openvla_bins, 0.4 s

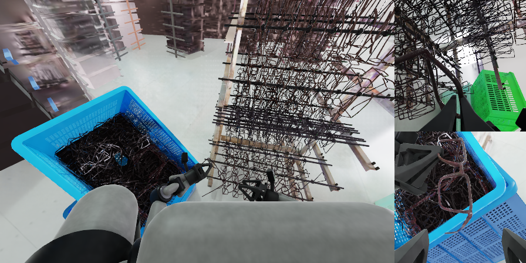R 201 234 603, -82 -25 52, 54 -3 84, 60. L 60 159 641, 80 -35 49, 30 -49 -82, 3. Base. Camera 1238, 0 -70 -72

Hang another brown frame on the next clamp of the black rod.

127 128 126 128 124 128 170 138 129 123 132 142 127 0 128 128 128
